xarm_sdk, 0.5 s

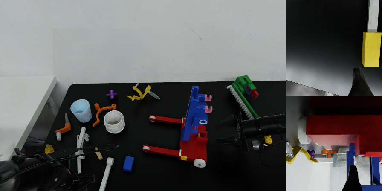R 341 -215 84, 18 84 -50, -98 21 0, 52. L 180 255 58, 12 5 -99, 26 -97 -2, 39. Camera 20 25 635, 68 3 -73, -1 -100 -4
right.set_servo_cartesian([340.8, -214.9, 83.8, 179.9, 59.7, -102.0])
right.set_gripper_position(443)
left.set_servo_cartesian([180.0, 255.1, 58.5, -179.1, -7.4, 15.0])
left.set_gripper_position(327)

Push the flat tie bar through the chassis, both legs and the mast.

right.set_servo_cartesian([340.8, -214.9, 83.8, 180.1, 59.6, -101.8])
left.set_servo_cartesian([188.1, 256.3, 27.8, -179.9, -8.2, 15.1])
left.set_gripper_position(325)
